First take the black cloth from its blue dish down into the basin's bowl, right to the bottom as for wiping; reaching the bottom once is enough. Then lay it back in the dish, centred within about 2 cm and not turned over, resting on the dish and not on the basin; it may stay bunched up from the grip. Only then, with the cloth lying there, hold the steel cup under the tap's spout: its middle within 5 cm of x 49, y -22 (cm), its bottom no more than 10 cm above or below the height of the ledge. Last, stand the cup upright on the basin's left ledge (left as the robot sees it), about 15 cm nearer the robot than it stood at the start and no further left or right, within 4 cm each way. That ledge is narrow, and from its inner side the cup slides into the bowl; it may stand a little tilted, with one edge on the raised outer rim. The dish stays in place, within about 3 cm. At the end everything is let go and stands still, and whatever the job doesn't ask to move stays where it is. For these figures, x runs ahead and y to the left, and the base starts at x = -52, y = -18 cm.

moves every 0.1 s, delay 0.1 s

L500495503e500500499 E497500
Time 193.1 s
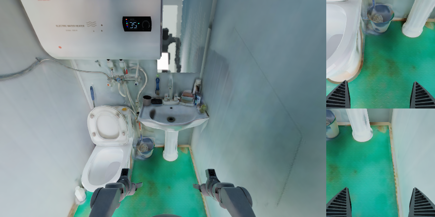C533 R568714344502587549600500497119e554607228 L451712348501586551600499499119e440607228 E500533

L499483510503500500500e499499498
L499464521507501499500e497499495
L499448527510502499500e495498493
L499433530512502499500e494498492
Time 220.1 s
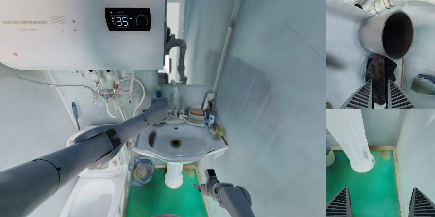C533 R567713353501587548600500499119e555606236 L490639436494577563494437577026e448559318 E500533

L503500502499500499500
L503500502e502488505
L503500502e503487505
L496495506500499501500
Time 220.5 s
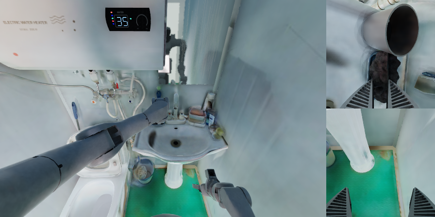C533 R567713353501587548600500499119e555606236 L491640436494578562494438578026e450557319 E500533

L497497504
L502498502
L503499500
L503499500
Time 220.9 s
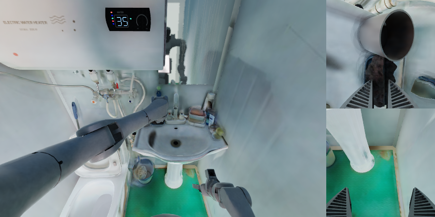C533 R567713353501587548600500499119e555606236 L490640437493579561493438578026e450555320 E500533

L503499500
L503499500
L503500500
L503500499
L502499500
L502499500
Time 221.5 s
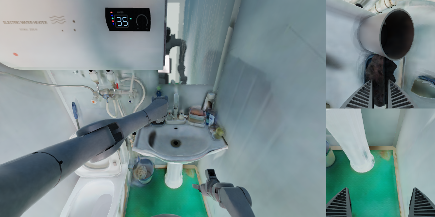C533 R567713353501587548600500499119e555606236 L490640437494579561494438578026e451555320 E500533

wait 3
L501500500
L501501501
L501502502
L500501502
L500500502
L500501503
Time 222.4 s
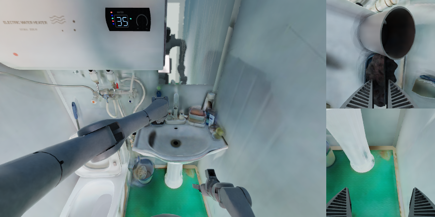C533 R567713353501587548600500499119e555606236 L490641437494579561494438579026e452554320 E500533

L500501503
Le499493502
L500500502e499492503
L496498505
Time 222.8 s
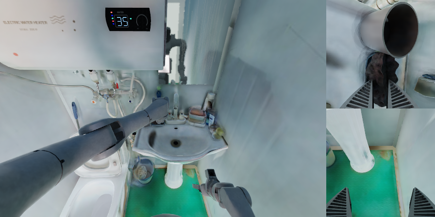C533 R567713353501587548600500499119e555606236 L492642438494579561494439579026e452553321 E500533

L496499504
L499501502
L500500501501500499494
L500499501501500499494
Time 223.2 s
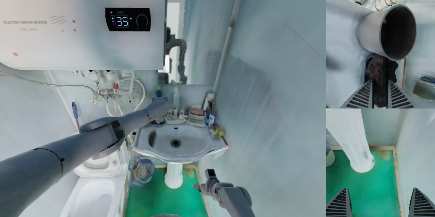C533 R567713353501587548600500499119e555606236 L491642439494578562494438578023e452552321 E500533

L499500500500500500488e500497501
L499501500500500500490
L497497502501499500492
L496499501500499500495
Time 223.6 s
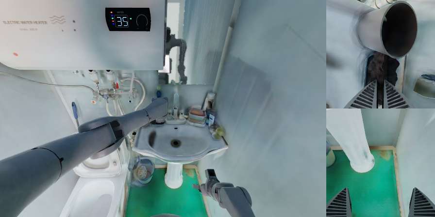C533 R567713353501587548600500499119e555606236 L491642438494579562494438578005e452552321 E500533

L498499501
hold
hold
hold
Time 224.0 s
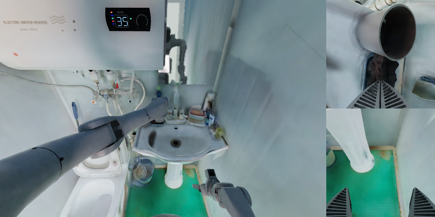C533 R567713353501587548600500499119e555606236 L490642439494579562493438578000e452552321 E500533

hold
hold
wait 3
L500495496501500500506
L501491492502500500506
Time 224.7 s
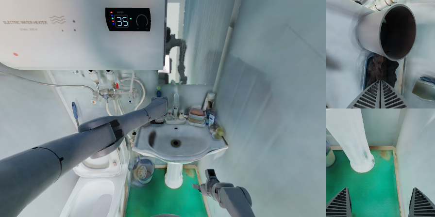C533 R567713353501587548600500499119e555606236 L491641438495578562493438578000e451553321 E500533

L498494494502500501506
L496496493505500501511
L497494491509500501511
L496498490508500501518
